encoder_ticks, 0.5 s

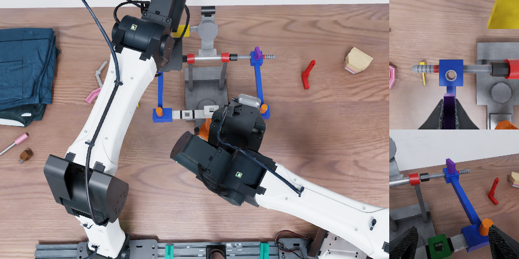R joints 61 87 69 -46 68 59, 292 -49 251, 89 -31 -34, -31 -95 6, 59. L joints -21 109 113 -70 -12 -17, 428 134 238, 44 7 -90, 2 -100 -7, 7. Camera 22 55 891, 33 0 -94, -1 -100 0
2738,3040,2833,1523,2817,2719,59,1810,3290,3333,1248,1914,1852,7

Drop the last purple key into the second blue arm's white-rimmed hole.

2738,3040,2833,1523,2817,2719,60,1809,3290,3343,1258,1914,1849,1
